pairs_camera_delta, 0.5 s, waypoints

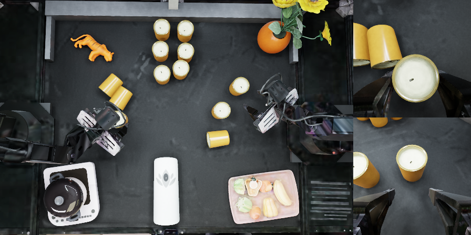R 239 -58 819, -49 -42 77, 72 -69 8, 54. L -178 6 802, 44 -42 79, 71 70 -2, 48. Camera 856, 3 -7 -100

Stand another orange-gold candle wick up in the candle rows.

R: position x=-26 y=-28 z=+20 rotation rx=+0.4 ry=+1.3 rz=-0.7 grip=+1 | L: position x=+45 y=-27 z=-36 rotation rx=-0.5 ry=+0.6 rz=+1.0 grip=-44
